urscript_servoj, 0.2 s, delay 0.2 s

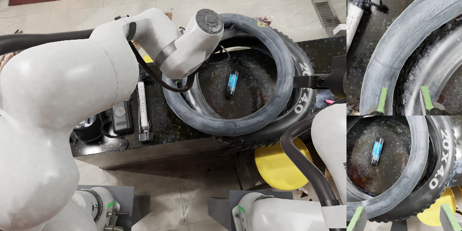R joints -2 -62 -6 -160 -3 126 -5, 350 -353 396, 46 -1 -89, 3 -100 2, 91. L joints -35 10 -4 -121 17 129 -85, 471 -7 188, 13 18 -98, 62 -78 -6, 44. Camera 65 -4 923, 32 3 -95, 3 -100 -2
servoj([-0.0424, -1.0839, -0.1101, -2.7989, -0.0591, 2.1952, -0.0907]) # right
rq_move(0) # right
servoj([-0.6030, 0.1693, -0.0630, -2.1166, 0.2976, 2.2554, -1.4817]) # left
rq_move(133) # left

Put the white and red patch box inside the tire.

servoj([-0.5535, 0.0130, -0.0171, -2.3054, 0.2523, 2.2302, -1.5728]) # left
rq_move(132) # left
